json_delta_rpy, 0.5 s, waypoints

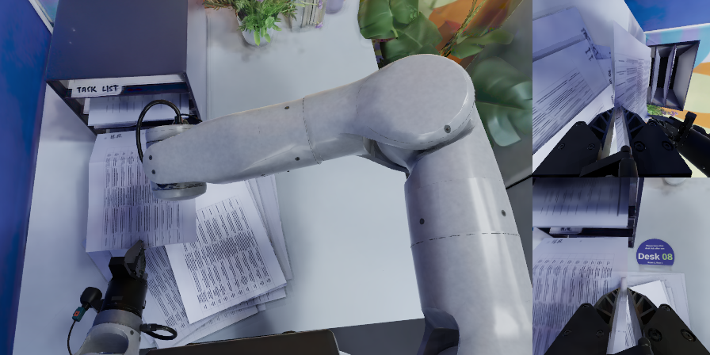R 411 110 150, 40 8 -91, 3 -100 -7, 8. L 257 210 117, 87 -8 -48, 48 -1 88, 9. Camera 95 -14 853, 35 -4 -93, -10 -99 0

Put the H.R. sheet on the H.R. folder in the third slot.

{"right": {"position": {"x": 58.7, "y": 8.3, "z": -5.0}, "rotation": {"roll": 0.6, "pitch": -0.2, "yaw": 0.2}, "grip": 0.00}, "left": {"position": {"x": 57.9, "y": 8.0, "z": -4.0}, "rotation": {"roll": 0.1, "pitch": -0.5, "yaw": 0.3}, "grip": 0.00}}
